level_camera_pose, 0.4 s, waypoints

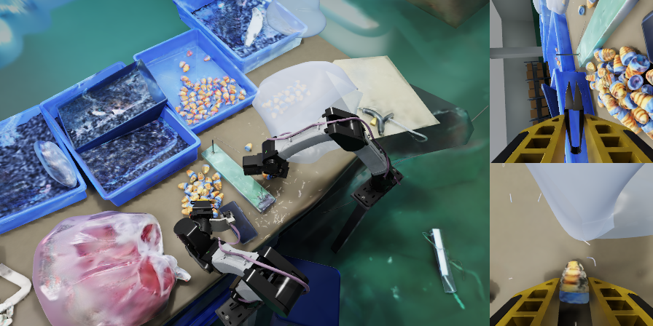R 122 1174 711, 14 87 48, 96 0 -29, 25. L -126 1050 498, 0 31 95, 4 95 -31, 16. Camera 1188, 0 85 53, 100 0 0
R530793428514587548596500471025 L469762374500531595504595469016

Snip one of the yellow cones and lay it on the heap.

R528788425509590542599495490014 L469762374500531595504595469017
